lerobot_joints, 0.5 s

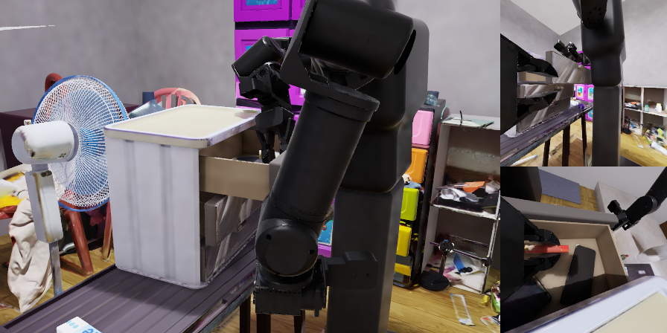R joints -86 -9 86 -113 -124 62 -22, 147 164 254, -34 45 -83, 93 5 -36, 21. L joints 111 59 41 -104 -88 -18 88, 20 348 216, 43 -90 0, 0 0 -100, 34. Camera -286 998 540, 50 -82 -29, -85 -52 0
{"right_j1.pos": -86.2, "right_j2.pos": -8.9, "right_j3.pos": 85.9, "right_j4.pos": -112.5, "right_j5.pos": -124.0, "right_j6.pos": 62.3, "right_j7.pos": -22.2, "right_grip.pos": 22, "left_j1.pos": 111.2, "left_j2.pos": 59.3, "left_j3.pos": 41.3, "left_j4.pos": -104.1, "left_j5.pos": -87.9, "left_j6.pos": -17.7, "left_j7.pos": 88.5, "left_grip.pos": 36}

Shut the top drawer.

{"right_j1.pos": -91.9, "right_j2.pos": -8.4, "right_j3.pos": 83.0, "right_j4.pos": -110.4, "right_j5.pos": -130.5, "right_j6.pos": 64.1, "right_j7.pos": -22.2, "right_grip.pos": 0, "left_j1.pos": 111.2, "left_j2.pos": 59.3, "left_j3.pos": 41.3, "left_j4.pos": -104.1, "left_j5.pos": -87.9, "left_j6.pos": -17.7, "left_j7.pos": 88.5, "left_grip.pos": 36}
